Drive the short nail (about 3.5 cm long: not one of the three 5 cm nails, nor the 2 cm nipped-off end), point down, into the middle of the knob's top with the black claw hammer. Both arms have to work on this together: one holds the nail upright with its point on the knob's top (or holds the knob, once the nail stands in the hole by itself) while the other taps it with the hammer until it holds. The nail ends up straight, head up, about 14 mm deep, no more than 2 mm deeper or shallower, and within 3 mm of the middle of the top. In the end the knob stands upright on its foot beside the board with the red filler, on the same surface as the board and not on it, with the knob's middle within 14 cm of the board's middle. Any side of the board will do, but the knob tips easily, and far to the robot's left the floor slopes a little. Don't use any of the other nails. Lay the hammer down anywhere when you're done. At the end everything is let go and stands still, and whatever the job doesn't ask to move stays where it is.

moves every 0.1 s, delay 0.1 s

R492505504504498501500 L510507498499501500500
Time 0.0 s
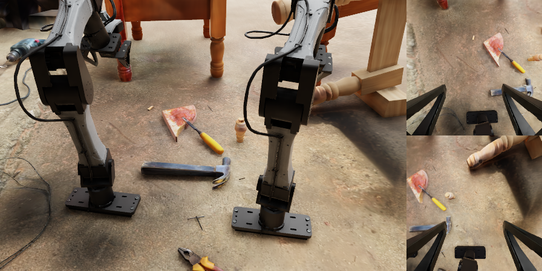C535 R564599464508589546598502479098 L429602489509587548598501480098

R484510507507495501500 L520515495498502501500
R470516513514491503500 L536527491497504501500
R460514519521488504500 L545531489497504502500
R456514525525487505500 L549532489498502502500
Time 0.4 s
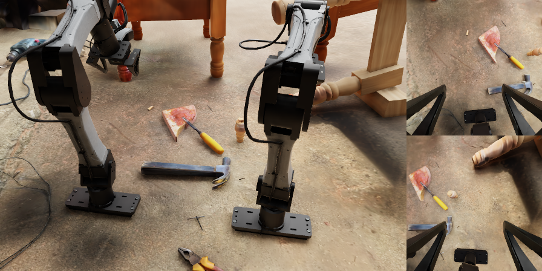C535 R556607465502586551599505488098 L440611486511591541596501472098

R456511531527486506500 L549532492499501502500
R458512535529484508500 L547536495499499501500
R460512537531483510500 L545538497498499501500
R465513537533479511500 L542544500497500501486
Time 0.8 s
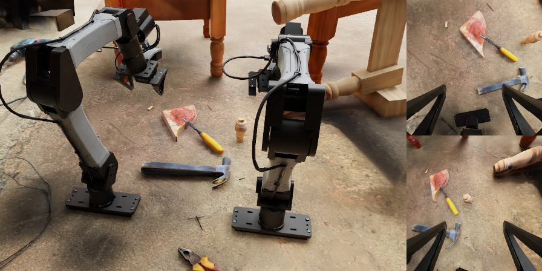C535 R543620470486574565599514506098 L457624481512593535593501464098

R469510538534476511500 L541549503496501502486
R478507537536473509500 L534552506496503502470
R486505535539471506500 L529551509496504502476
R493504531541471503500 L522551511496505501464
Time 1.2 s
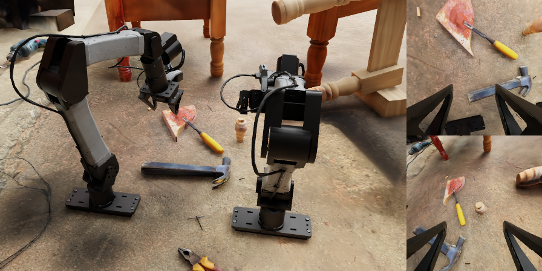C535 R537634478463555575593524529098 L468641481510596526591502459062

R495502526543470500500 L519551511496506501476
R495499523541473497500 L516551510496507500476
R495499520538476495495 L514550508497507499487
R493498515530483494500 L511544505499506498493
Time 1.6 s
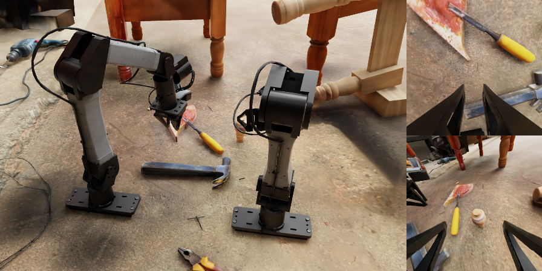C535 R537645485444532576583518553097 L472659483507598520590502456027

R494500510523489494500 L508539504500504498500
R495497506517493495500 L507527504501503497500
R497497505512495496500 L506518504501502498500
R498495503509497497500 L505509502
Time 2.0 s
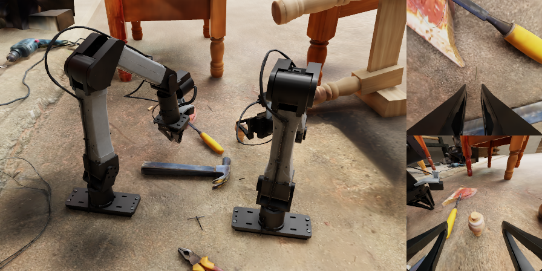C535 R537647487439522576579508561094 L473669484509598519589501454026

R498495501506497498500 L503505500
R498497499504498499500 L501505498
R498499499502498499500 L499505496
R498500499 L499505496
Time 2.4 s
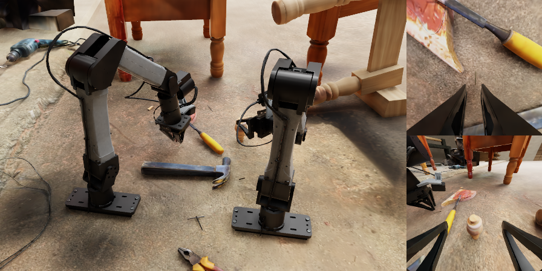C535 R537646488439520577579504562094 L474669485510597522589501454026

R498500499 L498505495
R498500499 L499505495
L499503496
L500501498
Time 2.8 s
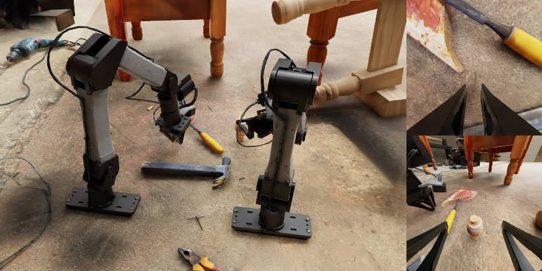C535 R536646488438519576578503563094 L474670485510597520588501453026

hold
hold
R497504503 L500502499504501497495
R494507507 L501504499508501495495
R490512513 L502506500515501491491
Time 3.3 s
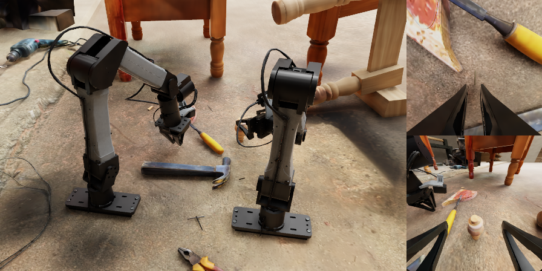C535 R535647488437520575577503564094 L472674482510598519588501452022

R490513518 L507500507522501486493
R493515520502503500500 L511494514521501487500
R497514520504504499500 L512494517516500490500
R502512518505505499500 L512496516510500494500
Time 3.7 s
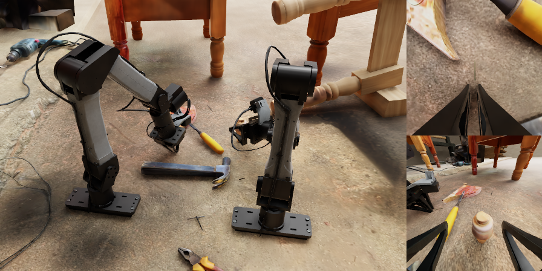C535 R530656490435522572575507566094 L472676481518593532587500451016

R504509516506504499500 L508499512507500496500
R506503514506504499500 L506501509505499498500
R505500512505503499500 L504502507504499498500
R505495511505503499500 L502502505503499499500
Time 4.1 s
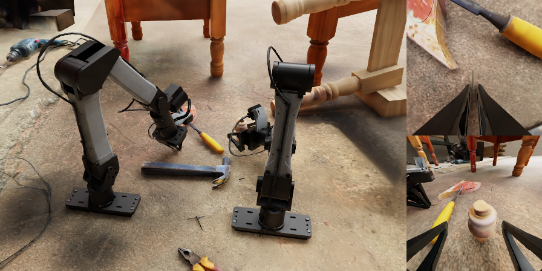C535 R530662492435521573576506565094 L475676483521591536587499450016

R504495510504503499500 L501502504
R504495509503503499500 L500503503
R504496508502503500500 L500502503
R504496508502503500500 L499502502
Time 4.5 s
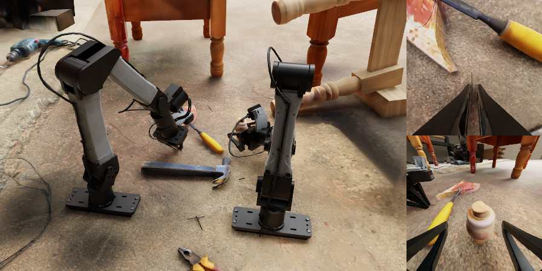C535 R530661492436520574576503565094 L475676484522590537587499450016

R504497507501503500500 L499502502
R503497506501502500464 L498503501
R502498504500502500464 L498502500
R501499502500501500481 L498502499
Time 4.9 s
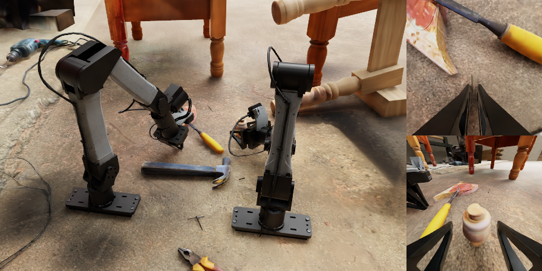C535 R531661494437519576577503563059 L475676485522590538587499451016

L497502499
L497502499
L497502498
R500499500500500500490 L497502498
R500499500500500500490 L497502498
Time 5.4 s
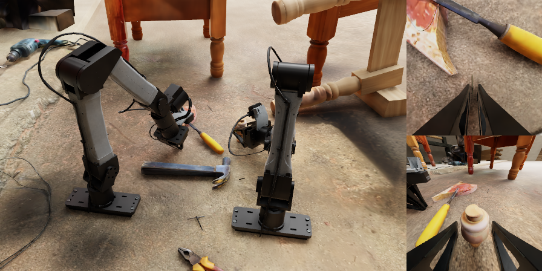C535 R531661494438519576578503563054 L475676485522590538587499451016

R500499500500500500495 L498502498
L497502498
L497502498
L497502498
R500499500500500500495 L497502499499500501494
R500499500500500500495 L498502498499500501494
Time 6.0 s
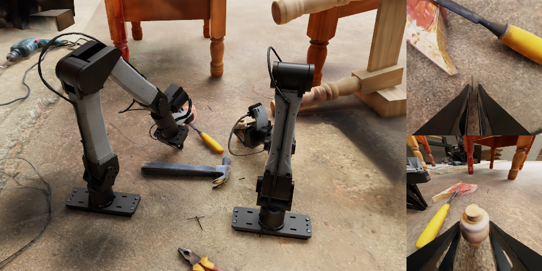C535 R531661494438519576578503563047 L475676485522590539587500451013

L498502498
L499502497
L499502498
L500502497
R500499500500500500493 L500502497
R500499500500500500493 L500502497
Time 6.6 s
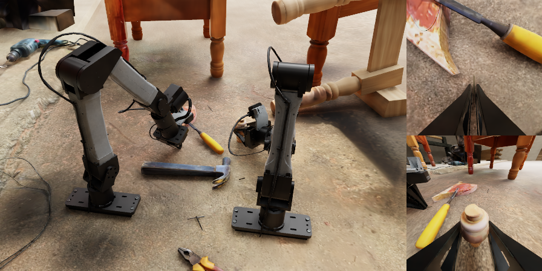C535 R531661494438520576578503563043 L475676485521590539587501451010

R500499500501500500495 L499502498
R500499500501500500495 L499502498
R500499500501500500495 L499502498
R500499500501500500460 L500502497499501500490
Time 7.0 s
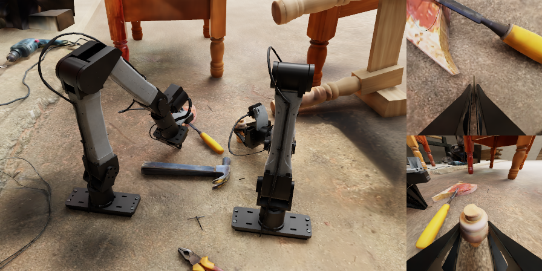C535 R531661494438520576578503563043 L475676485521590539587501451010

L500502497499501500490
L501502496
L500502496
L500502496
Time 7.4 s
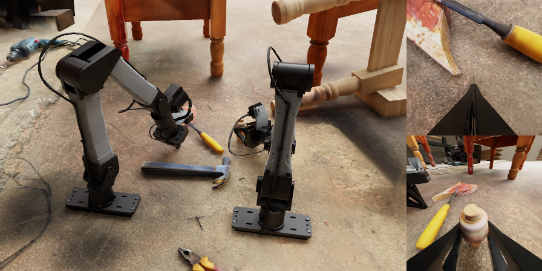C535 R531660494438519576578503563042 L474676486520589540587502452001

L500502496
L501502496
R500502499 L500502496
R499502499 L500502496
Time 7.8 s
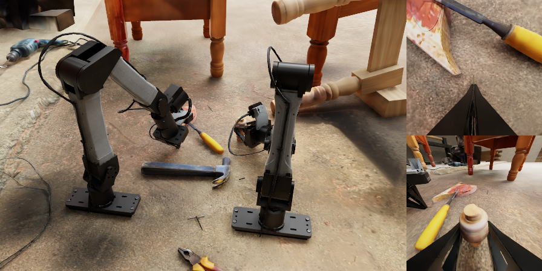C535 R531660494438519576578502563042 L474676485520590540587502452001

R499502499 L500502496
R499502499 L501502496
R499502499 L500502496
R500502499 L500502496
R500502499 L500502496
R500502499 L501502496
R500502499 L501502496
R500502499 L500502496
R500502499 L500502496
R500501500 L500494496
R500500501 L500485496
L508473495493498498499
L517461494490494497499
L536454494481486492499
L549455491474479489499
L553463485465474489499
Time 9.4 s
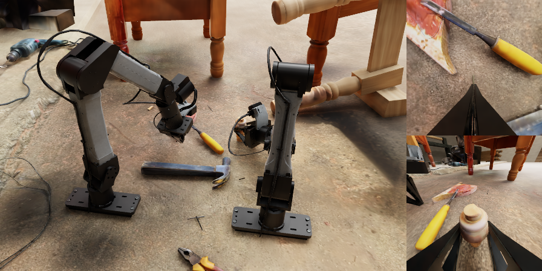C535 R531660494438519576578502563042 L483666485521594528592492461001

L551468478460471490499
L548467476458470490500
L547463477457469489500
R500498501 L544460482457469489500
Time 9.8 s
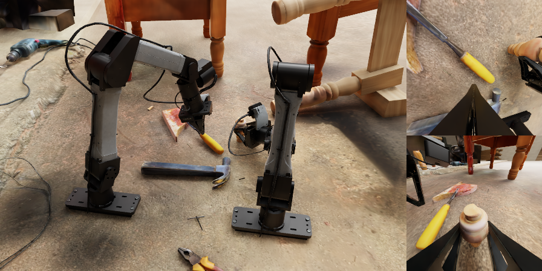C535 R531661494438519576578503563042 L500659483526596500596474494000

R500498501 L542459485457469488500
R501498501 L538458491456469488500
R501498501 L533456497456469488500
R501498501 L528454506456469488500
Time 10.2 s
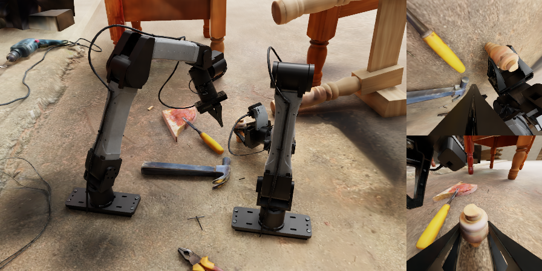C535 R531661494438519576578503563042 L515651482541587474589468533000

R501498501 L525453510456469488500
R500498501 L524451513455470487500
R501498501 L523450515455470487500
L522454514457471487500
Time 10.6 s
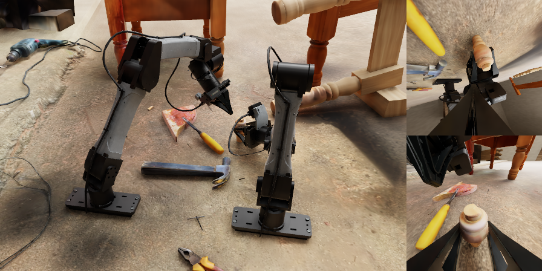C535 R531660494438519576578503563042 L523642489560569459570480569000

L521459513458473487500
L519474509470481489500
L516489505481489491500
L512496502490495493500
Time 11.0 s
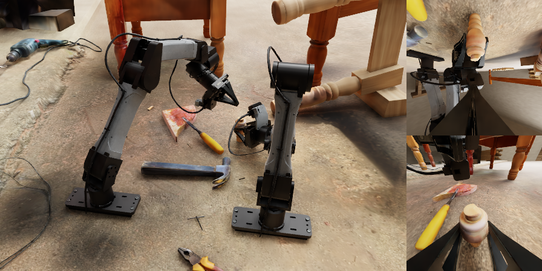C535 R531660494438519576578503563042 L527639492574551455551501586000

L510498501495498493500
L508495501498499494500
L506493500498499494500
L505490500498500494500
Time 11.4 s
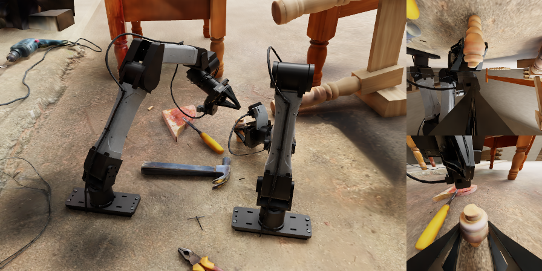C535 R531660494438519576578503563042 L529642493575549456549503587000

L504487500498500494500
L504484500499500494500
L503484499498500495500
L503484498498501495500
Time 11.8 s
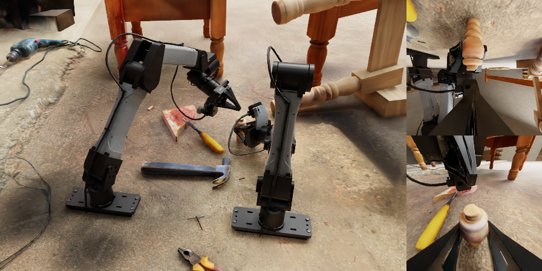C535 R531660494438519576578503563042 L529643494576549457548503588000

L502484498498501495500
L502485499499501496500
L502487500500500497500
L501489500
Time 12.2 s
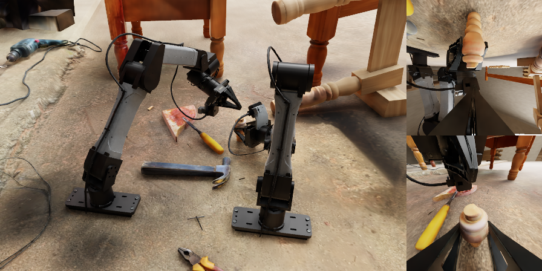C535 R531660494438519576578503563042 L530641493577545455549503587000

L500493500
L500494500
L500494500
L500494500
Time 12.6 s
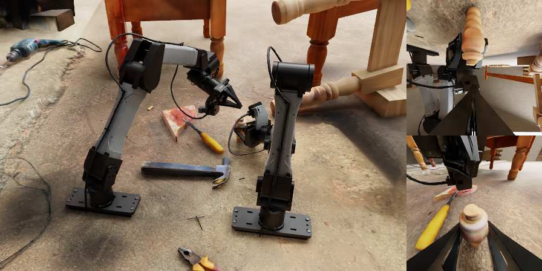C535 R531660494438519576578503563042 L530640493577545455549503587000

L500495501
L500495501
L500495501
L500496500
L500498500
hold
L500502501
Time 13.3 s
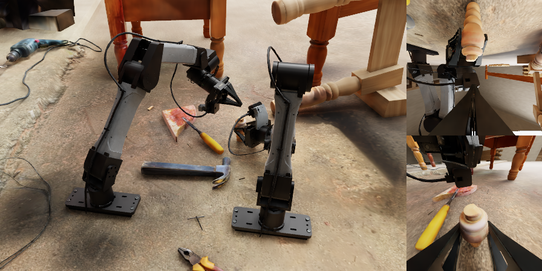C535 R531660494438519576578503563042 L530638493578545456549502587000

L500503500
L500503500
L500503500
L500503500
L500503500
L500503500
L499503500
L489497506
L479490512
L473493503507504508500
L467503494514507515500
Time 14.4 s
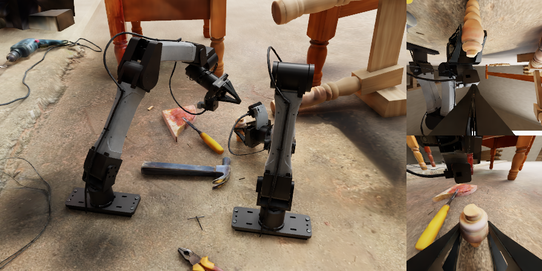C535 R531660494438519576578503563042 L527634495578546457549498587000

L470523474520511526500
L473528461527514532500
L472528459532517535500
L469529466535517536500
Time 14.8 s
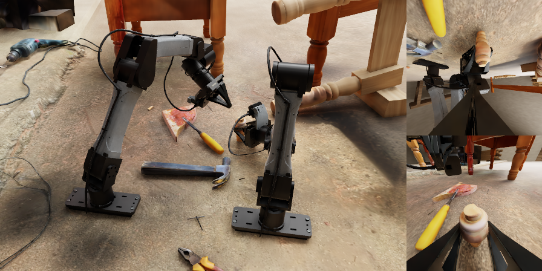C535 R531660494438519576578503563042 L520641485558572462559495580000

L456534485536516537514
L445539499537514538510
L435538513538515538516
L429535521539515538508
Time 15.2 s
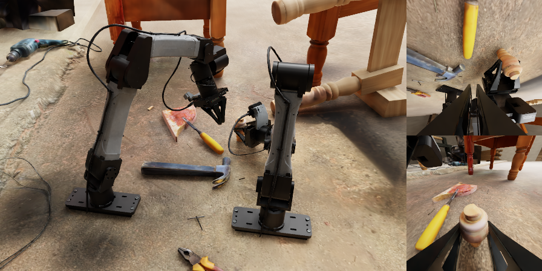C535 R531660494438519576578503563042 L507651478523596483573495568014

L434533526536515534512
L442534526534515531507
L462535523525511521500
L478535519517508513500
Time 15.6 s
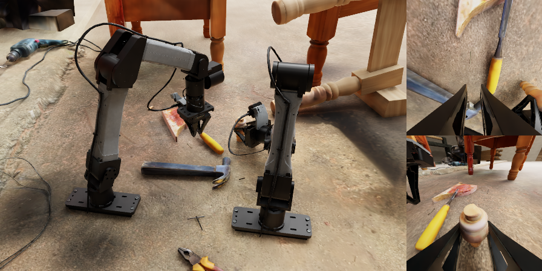C535 R531660494438519576578503563042 L487663480492599508582502557025

L492525517511505506500
L497519514508504504500
L497514510505503504500
L495513506503502505500
